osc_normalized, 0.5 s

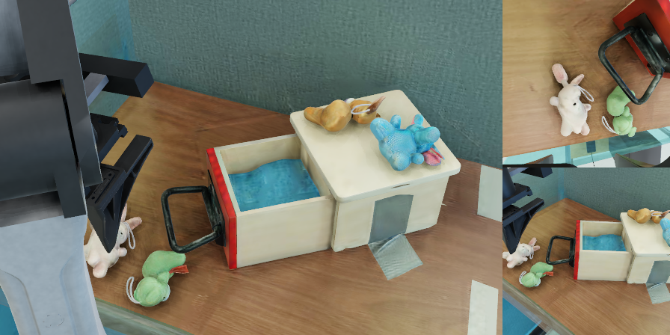R 213 154 80, 13 -17 -98, -7 -98 16, 71. Camera -181 -201 652, 67 27 -69, 38 -93 0

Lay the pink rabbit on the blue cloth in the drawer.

[0.040, -0.004, -0.207, -0.007, 0.011, 0.083, -0.89]
